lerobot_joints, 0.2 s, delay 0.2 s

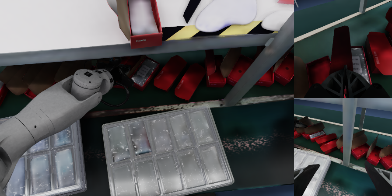R joints -132 -63 167 -128 16 49 83, 251 -402 353, 74 33 -59, 38 -92 -3, 82. L joints 36 -49 -7 -83 -69 17 6, 569 60 128, 63 -48 -61, -61 -79 -1, 0. Camera 109 30 877, 40 -3 -92, -9 -100 0
{"right_j1.pos": -132.1, "right_j2.pos": -63.0, "right_j3.pos": 167.4, "right_j4.pos": -128.4, "right_j5.pos": 16.4, "right_j6.pos": 48.8, "right_j7.pos": 82.8, "right_grip.pos": 100, "left_j1.pos": 35.7, "left_j2.pos": -48.6, "left_j3.pos": -6.6, "left_j4.pos": -82.6, "left_j5.pos": -69.1, "left_j6.pos": 17.3, "left_j7.pos": 6.4, "left_grip.pos": 0}

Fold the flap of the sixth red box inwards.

{"right_j1.pos": -132.1, "right_j2.pos": -63.0, "right_j3.pos": 167.4, "right_j4.pos": -128.4, "right_j5.pos": 16.4, "right_j6.pos": 48.8, "right_j7.pos": 82.8, "right_grip.pos": 100, "left_j1.pos": 36.1, "left_j2.pos": -49.0, "left_j3.pos": -6.6, "left_j4.pos": -83.3, "left_j5.pos": -69.3, "left_j6.pos": 17.4, "left_j7.pos": 7.3, "left_grip.pos": 0}
